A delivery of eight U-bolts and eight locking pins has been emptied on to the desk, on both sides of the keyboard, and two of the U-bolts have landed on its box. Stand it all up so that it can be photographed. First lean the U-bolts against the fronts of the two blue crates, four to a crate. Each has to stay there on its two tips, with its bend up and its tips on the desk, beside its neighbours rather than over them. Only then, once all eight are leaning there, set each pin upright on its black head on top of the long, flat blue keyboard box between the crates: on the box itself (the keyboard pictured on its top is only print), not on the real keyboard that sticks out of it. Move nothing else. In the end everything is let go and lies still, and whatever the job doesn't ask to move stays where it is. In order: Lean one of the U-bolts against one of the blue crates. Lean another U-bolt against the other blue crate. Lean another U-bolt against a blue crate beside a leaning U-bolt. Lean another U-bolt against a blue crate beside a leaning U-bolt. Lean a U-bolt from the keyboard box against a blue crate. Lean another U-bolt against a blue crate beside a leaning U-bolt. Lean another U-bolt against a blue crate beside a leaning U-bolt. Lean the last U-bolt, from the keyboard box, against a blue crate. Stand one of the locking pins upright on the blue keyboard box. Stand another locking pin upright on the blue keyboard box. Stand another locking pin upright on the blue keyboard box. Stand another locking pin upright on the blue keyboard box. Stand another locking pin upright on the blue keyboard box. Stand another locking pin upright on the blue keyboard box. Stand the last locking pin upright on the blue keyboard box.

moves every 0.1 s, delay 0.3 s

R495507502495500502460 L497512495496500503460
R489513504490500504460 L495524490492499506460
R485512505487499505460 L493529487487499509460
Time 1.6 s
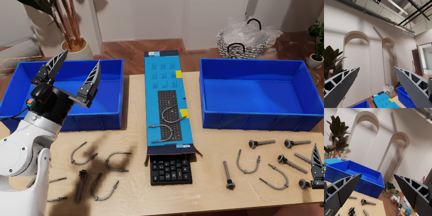C552 R607640330504492600592460493083e574645192 L454603365540466585591507460083e428653236

R486510504486499506479 L493528487485499510480
R487508504487500506492 L493524486485499511492
R487507504487500505500 L493525487485500511500
R487506505487501505500 L493523487485500511500
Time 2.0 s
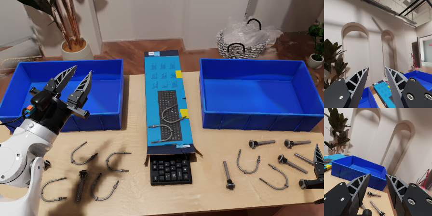C552 R603646331504508600594466499035e575645192 L453612362542482589591509459034e424652231

R487506505487501505500 L493524487485500511500
R487506505487501506500 L494523486485500511500
R487506505486501505500 L493524487485501511500
R487505506487502505500 L494523487485501511500
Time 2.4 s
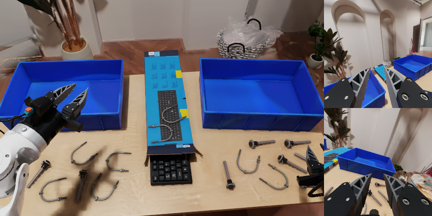C552 R599651332505530595596474504031e579644195 L450623357542509590589514457030e416648227

R487505506487502505500 L493523487485501511500
R487506506487502505500 L495521487486502511500
R487506506487502505500 L494522488485502511500
R487508506486503505500e568451520 L494522488485502511500
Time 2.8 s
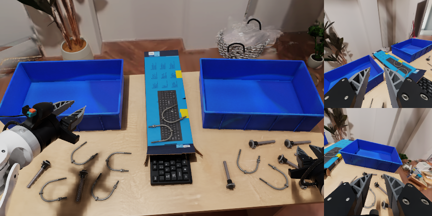C552 R594655333504550587598483505031e584645203 L447634351539536585587517453030e408643227

R489515502482503504500e575437526 L493522488485502511500e468464511
R488520500478504504500e561442537 L493523488485502511500e454440513
R489520499477505503500e546450545 L490525487485502512500
R490518500477505503500e532460548 L488526487484502513500
